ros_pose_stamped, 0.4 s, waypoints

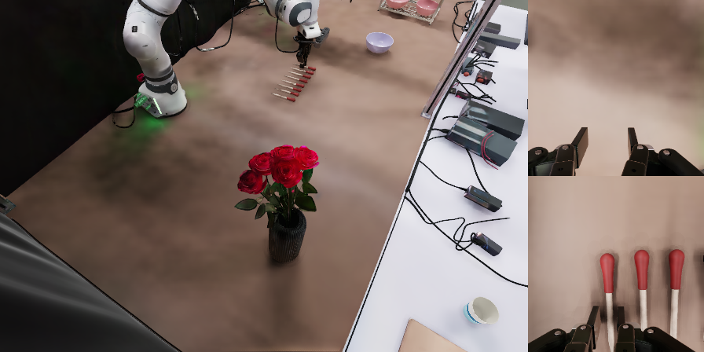R 369 25 17, 4 0 -100, 5 -100 0, 21. L 412 369 195, -18 0 -98, -92 -36 17, 45. Camera 847 -1140 869, -29 48 -83, 86 51 0
right_pose: {position: {x: 0.3693, y: 0.0248, z: 0.0168}, orientation: {x: 0.999, y: 0.027, z: 0.020, w: 0.001}}
right_gripper: {position: 0.0209}
left_pose: {position: {x: 0.4119, y: 0.3692, z: 0.1950}, orientation: {x: 0.823, y: -0.561, z: -0.073, w: 0.051}}
left_gripper: {position: 0.0452}

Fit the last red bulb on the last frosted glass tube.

right_pose: {position: {x: 0.3672, y: 0.0178, z: 0.0633}, orientation: {x: 0.999, y: 0.027, z: 0.020, w: 0.003}}
right_gripper: {position: 0.0211}
left_pose: {position: {x: 0.4133, y: 0.3668, z: 0.1931}, orientation: {x: 0.822, y: -0.562, z: -0.073, w: 0.053}}
left_gripper: {position: 0.0450}
